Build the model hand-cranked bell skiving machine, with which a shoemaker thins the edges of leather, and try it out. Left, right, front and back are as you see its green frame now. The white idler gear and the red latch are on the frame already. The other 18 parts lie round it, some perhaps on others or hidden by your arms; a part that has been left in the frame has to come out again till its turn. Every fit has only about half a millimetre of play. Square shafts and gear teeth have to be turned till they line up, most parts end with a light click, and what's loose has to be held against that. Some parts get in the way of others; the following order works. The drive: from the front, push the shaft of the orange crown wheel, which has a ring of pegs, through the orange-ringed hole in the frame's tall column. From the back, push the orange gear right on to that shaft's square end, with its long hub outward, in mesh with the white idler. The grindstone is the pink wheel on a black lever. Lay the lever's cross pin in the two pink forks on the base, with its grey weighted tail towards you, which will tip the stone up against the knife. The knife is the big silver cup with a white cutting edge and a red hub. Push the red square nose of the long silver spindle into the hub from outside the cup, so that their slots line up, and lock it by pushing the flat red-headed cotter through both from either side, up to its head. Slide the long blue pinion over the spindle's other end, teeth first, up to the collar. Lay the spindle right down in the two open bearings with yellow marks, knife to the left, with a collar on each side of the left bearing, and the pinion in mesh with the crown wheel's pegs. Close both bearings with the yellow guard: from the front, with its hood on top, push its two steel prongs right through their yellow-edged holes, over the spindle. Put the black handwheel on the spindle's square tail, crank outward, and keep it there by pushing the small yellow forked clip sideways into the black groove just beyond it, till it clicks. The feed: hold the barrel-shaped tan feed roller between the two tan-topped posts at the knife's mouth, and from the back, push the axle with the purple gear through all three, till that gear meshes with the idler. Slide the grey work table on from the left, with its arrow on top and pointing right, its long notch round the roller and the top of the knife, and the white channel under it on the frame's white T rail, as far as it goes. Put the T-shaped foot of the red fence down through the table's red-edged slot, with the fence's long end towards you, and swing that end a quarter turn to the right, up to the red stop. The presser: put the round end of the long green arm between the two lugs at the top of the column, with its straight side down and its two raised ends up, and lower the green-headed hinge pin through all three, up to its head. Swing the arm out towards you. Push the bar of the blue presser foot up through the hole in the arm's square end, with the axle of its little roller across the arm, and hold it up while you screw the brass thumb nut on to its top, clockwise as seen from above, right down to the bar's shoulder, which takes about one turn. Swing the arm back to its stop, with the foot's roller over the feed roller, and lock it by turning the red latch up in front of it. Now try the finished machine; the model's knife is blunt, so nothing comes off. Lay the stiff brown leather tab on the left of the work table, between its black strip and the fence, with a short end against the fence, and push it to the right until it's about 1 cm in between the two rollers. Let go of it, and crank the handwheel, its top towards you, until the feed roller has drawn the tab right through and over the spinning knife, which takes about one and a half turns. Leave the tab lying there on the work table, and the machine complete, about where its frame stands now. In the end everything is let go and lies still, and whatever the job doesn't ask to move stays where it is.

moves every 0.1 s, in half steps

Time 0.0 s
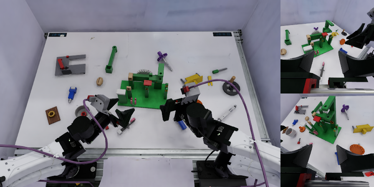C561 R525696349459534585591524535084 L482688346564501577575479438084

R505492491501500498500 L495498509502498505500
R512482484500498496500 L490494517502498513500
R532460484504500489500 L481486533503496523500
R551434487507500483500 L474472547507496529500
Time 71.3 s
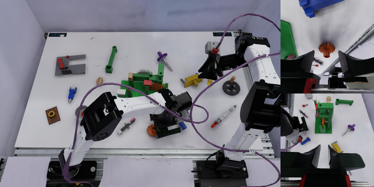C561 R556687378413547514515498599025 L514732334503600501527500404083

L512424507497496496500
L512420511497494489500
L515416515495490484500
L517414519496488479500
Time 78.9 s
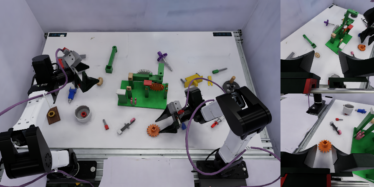C561 R513725333405515474474499597049 L448684380579526555557499418083

R498524492492502493500
R488520498497502498500
R480514503499502502500
R477514503
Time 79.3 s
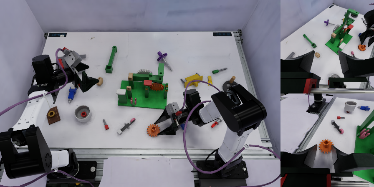C561 R511728332405515473473502596049 L448684380579526555557499418083

R478510506503504504500
R479506509505504503500
R485504506505504503500
R485504506
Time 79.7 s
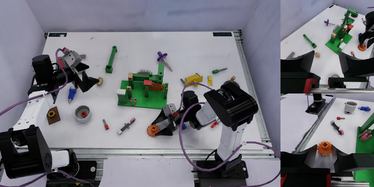C561 R508729332405514474473501596049 L448684380579526555557499418083

R486508504
R487512499
R491510500
R495506502
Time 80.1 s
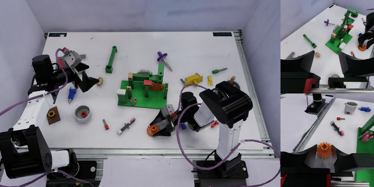C561 R506730332405514474473500596049 L448684380579526555557499418083

R498502503
R501504503
R502506501
R503506499
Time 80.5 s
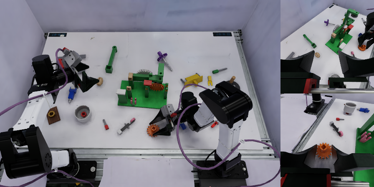C561 R506729332404513474474499597049 L448684380579526555557499418083

R501506498498502499460
R501504498498502499460
R500502500498502499461
R500500500500502500480
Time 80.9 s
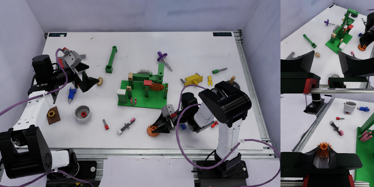C561 R506730332404514475475500597021 L448684380579526555557499418083

R500500500500500500480
R500502500500500500480
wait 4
R500492500
R500482500
R491460504497500496490
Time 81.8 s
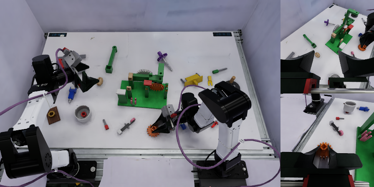C561 R506730332404514476475501597021 L448685380579526555557499418083

R482438508494502494490
R465416517491502491490
R453408526486506488490
R454424525482508483490
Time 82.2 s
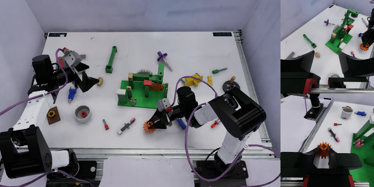C561 R501719334405516475475502597021 L448685380579526555557499418083

R459430520477512480490
R460432519473514478490
R458422522473516478490
R455414532474520481490
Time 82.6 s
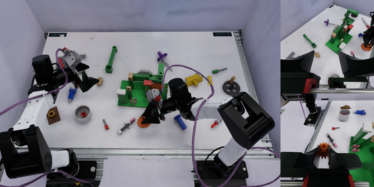C561 R494710337405523477480514597021 L448685380579526555557499418083

R453412538474522481490
R456416542474526481490
R456418549474528481490
R456420553475530484490
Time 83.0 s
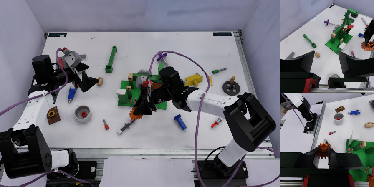C561 R486699343406529484492526596021 L448685380579526555557499418083

R460428555476530486490
R459438562475532488490
R457448565473532487490
R460452563475532488490
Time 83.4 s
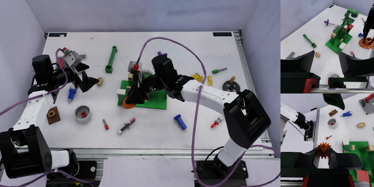C561 R479691352406533493506537593021 L448685380579526555557499418083

R463448571475532491490
R467446575475532495490
R469448579475532495490
R474452587473532499490
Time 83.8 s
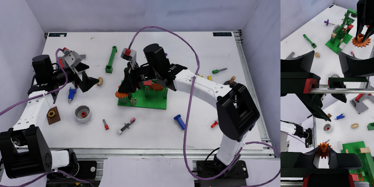C561 R473686362407537502520547586021 L448685380579526555557499418083

R480456589472530500490
R485456592473530503490
R498462602475528504490
R508466605475526507490
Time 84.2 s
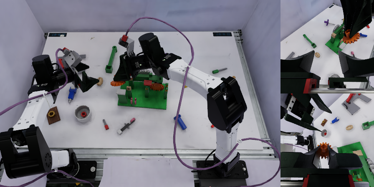C561 R469683374408538508530558576021 L448685380579526555557499418083

R511468607475522509490
R520478603476518510490 L506494506
R526482597477514512490 L512490511501500503500
R531484588476510514490 L516486516502498505500
